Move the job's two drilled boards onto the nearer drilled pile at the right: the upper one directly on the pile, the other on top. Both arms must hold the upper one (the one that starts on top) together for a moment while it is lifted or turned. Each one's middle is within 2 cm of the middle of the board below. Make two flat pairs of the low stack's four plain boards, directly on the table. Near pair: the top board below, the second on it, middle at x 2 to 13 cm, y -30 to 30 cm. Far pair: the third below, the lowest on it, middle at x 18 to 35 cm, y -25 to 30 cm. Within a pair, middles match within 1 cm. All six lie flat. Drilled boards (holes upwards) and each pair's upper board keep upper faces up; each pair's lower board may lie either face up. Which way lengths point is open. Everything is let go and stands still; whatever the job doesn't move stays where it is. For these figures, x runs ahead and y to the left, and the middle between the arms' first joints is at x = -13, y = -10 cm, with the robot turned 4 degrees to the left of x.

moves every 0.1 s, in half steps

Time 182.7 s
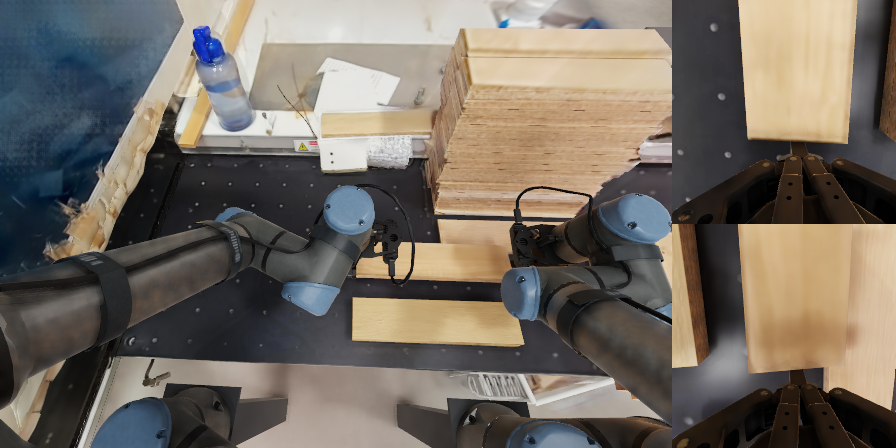C561 R605675318495599515505485599000 L507674322504599515497516401000

R474500497 L490496493
R476500497 L490498493
R474500495 L490496493
R472500495 L488498493
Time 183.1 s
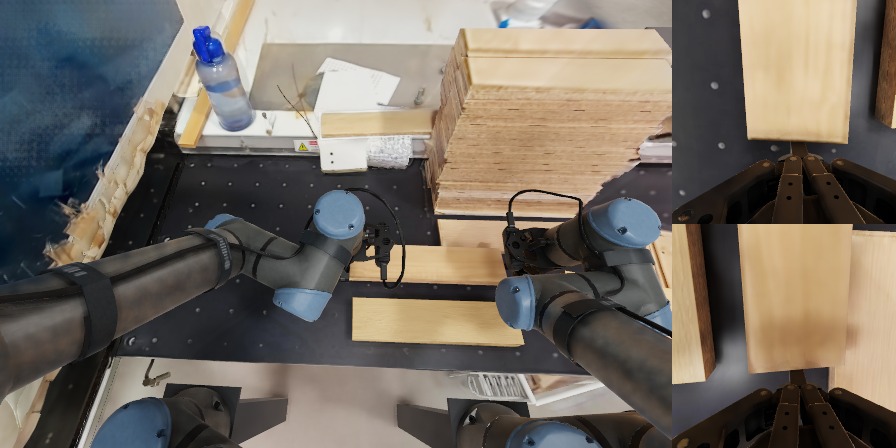C561 R601676317495599515505485599000 L503675321504599515497516401000

R476500495 L490498495
R478500497 L492500496
R476502495 L490498493
R480500499 L496498496
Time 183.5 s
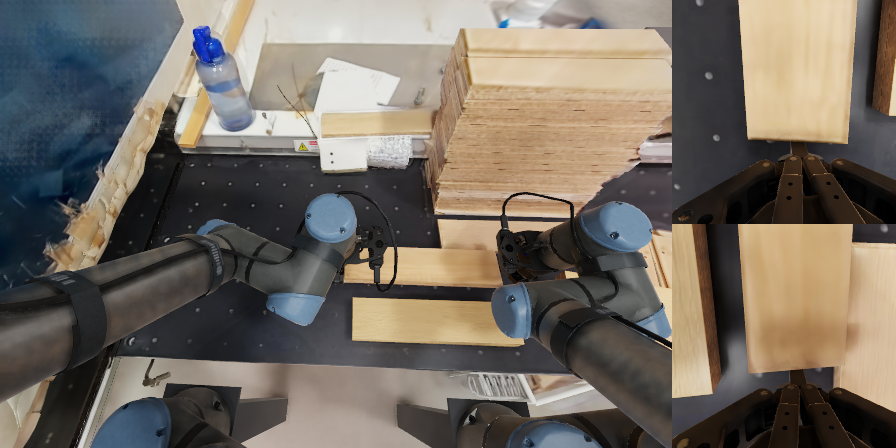C561 R598677316495599515505485599000 L500675320504599515497516401000

R482502499 L496500496
R484504499 L498502498
R482506497 L496502496
R484504499 L498502498
